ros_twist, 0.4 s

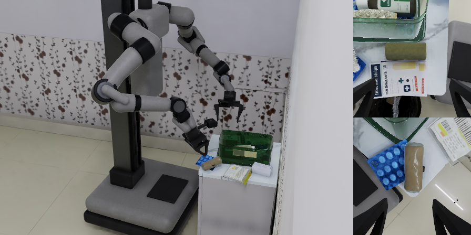R 356 -174 104, 28 32 -91, 76 -65 1, 54. L 380 123 104, 12 -56 -82, -98 -20 0, 89. Base. Camera 849 -1647 1091, -34 82 -47, 92 38 0

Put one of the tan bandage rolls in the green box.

right_twist: {linear: {x: 0.052, y: 0.040, z: -0.107}, angular: {x: -0.01, y: 0.02, z: 0.01}}
right_gripper: {position: 0.054}
left_twist: {linear: {x: 0.016, y: -0.024, z: -0.043}, angular: {x: 0.00, y: 0.01, z: 0.01}}
left_gripper: {position: 0.089}
cmd_vel: {linear: {x: 0.000, y: 0.000}, angular: {z: 0.000}}
